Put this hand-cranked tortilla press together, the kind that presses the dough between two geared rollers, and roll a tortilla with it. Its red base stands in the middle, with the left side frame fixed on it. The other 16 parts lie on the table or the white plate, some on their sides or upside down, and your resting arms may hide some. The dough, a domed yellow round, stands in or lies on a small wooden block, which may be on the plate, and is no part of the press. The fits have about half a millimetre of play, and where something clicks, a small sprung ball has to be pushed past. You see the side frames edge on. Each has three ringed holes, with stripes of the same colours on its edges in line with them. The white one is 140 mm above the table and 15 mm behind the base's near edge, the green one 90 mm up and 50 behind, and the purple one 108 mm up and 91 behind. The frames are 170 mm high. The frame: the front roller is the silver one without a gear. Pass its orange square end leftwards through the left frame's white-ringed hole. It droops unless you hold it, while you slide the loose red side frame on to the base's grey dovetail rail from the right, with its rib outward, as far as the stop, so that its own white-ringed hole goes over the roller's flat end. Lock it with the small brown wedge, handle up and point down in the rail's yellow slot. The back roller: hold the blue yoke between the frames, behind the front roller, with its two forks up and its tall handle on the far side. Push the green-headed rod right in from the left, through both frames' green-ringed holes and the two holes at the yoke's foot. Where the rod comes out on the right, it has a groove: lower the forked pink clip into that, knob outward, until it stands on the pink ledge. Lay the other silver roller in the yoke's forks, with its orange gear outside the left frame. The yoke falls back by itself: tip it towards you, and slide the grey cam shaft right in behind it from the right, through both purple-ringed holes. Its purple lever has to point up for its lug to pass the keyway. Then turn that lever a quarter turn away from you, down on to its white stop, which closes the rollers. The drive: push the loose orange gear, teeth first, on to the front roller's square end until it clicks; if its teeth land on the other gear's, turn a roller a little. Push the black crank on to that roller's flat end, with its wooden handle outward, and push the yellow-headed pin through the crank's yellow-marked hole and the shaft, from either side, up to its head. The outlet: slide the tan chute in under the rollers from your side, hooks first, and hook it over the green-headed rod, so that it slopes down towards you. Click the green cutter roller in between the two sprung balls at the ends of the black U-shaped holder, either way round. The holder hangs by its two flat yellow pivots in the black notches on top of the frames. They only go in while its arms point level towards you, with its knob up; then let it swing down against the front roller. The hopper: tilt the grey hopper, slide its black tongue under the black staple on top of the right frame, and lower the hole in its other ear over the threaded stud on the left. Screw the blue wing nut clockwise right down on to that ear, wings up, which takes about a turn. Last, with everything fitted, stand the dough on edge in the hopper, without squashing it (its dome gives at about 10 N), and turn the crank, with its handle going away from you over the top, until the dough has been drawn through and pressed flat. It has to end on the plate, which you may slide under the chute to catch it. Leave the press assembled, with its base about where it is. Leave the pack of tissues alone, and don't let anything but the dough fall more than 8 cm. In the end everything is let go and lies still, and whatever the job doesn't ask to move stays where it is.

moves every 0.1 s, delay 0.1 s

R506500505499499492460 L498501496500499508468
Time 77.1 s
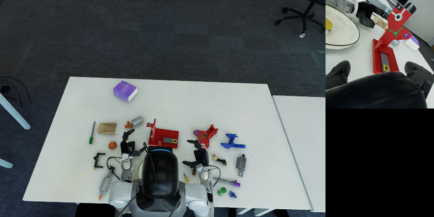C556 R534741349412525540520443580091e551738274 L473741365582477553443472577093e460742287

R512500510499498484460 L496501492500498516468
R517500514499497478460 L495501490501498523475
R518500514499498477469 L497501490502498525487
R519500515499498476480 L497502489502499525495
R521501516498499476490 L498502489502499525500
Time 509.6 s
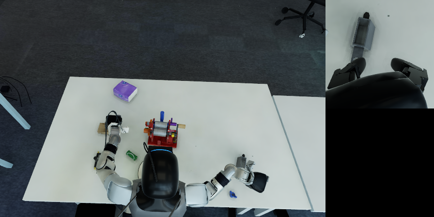C556 R616749320518586547598490481045e556736298 L436757389481598502509500600085e439719322

hold
L499500500500500500460
L499500500501500500460
L500500500500500500460
L500500500500500500460
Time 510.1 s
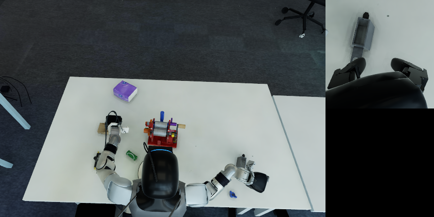C556 R617749320518586547598490481045e556736298 L436757389481598502509499600063e439719322

L500500499500500500460
L500500500500500500460
L500500500500500500460
L499495499
L499489499
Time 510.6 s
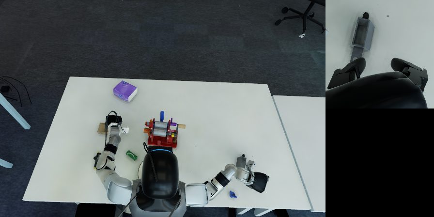C556 R617748320518586547598490481045e556736298 L436757388481598502509500600063e439719322

L500479500
L501473501
L500467501
L501464502
L501475501
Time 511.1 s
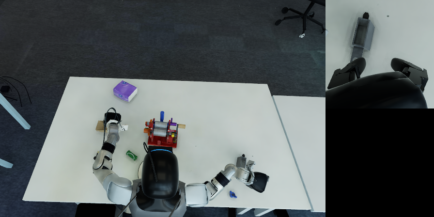C556 R617748320518586547598490481045e556736298 L436747388480598501510501600063e436717322

L501487501
L501495501
L499496501
L499496501
L499496501
L499496501
L499496501
L499496501
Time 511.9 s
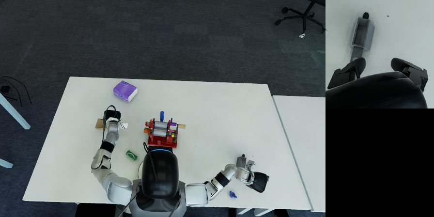C556 R617748320518586547598490481045e556736298 L436744388481598502510500600063e435715322

L499497501
L500498501
hold
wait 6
L505500495502507497490
L510501489503514494490
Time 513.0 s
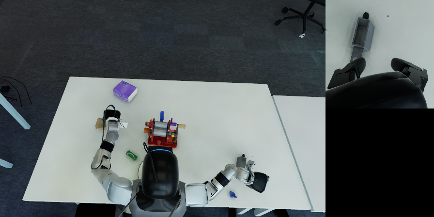C556 R617748320518586547598490481045e556736298 L436743388482598503510499599063e434715320

L514500484505520492490
L518499483506522491490
L517497480507522492490
L517497478507522492490
L516498475507522492490
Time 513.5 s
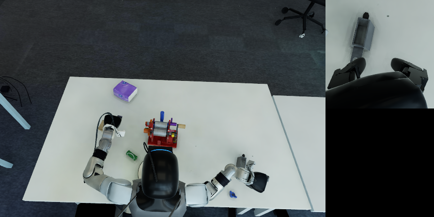C556 R617748320518586547598490481045e556736298 L441744379494599513538490592063e427715311

L517496475508522491490
L516496472509522492490
L517495471510522492490
L517494469510521492490
L517493469510521492490
